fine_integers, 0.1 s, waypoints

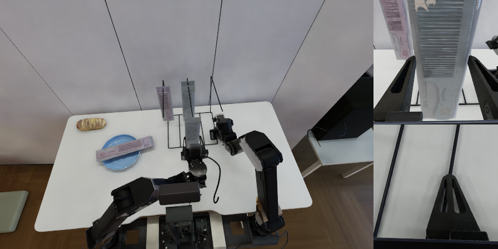R 469 -199 15, 78 15 -60, 18 -98 -2, 0. L 314 -60 188, 100 1 0, 1 -100 0, 60. Camera -91 -18 903, 56 -3 -83, -7 -100 -2
46863,-19851,1498,-27226,-2349,-13493,0,31448,-5976,18768,-22134,-144,-22163,6034

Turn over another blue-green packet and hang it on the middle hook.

45500,-20303,-1130,-27764,-2436,-12612,0,32319,-5994,18385,-22100,-152,-22108,1913
